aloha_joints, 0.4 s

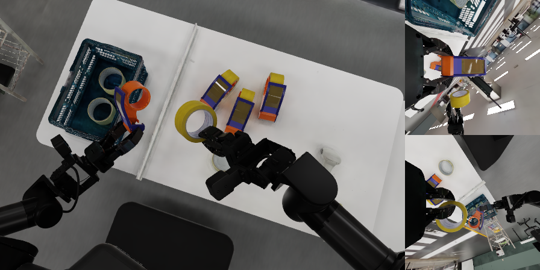R joints -87 -65 96 -126 -5 3 39, 410 -47 331, 21 65 -73, 56 53 63, 14. L joints 14 58 -43 -112 77 -36 -10, 397 164 230, 86 -51 -1, -37 -64 67, 60. Camera 235 -78 1293, 18 4 -98, 30 -96 1
[0.251, 1.008, -0.749, -1.955, 1.342, -0.630, -0.171, 0.60, -1.521, -1.126, 1.681, -2.193, -0.088, 0.047, 0.675, 0.14]

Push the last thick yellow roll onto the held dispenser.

[0.178, 0.729, -0.814, -1.703, 1.297, -0.694, -0.458, 0.19, -1.666, -0.987, 1.607, -2.112, 0.193, -0.274, 0.897, 0.00]
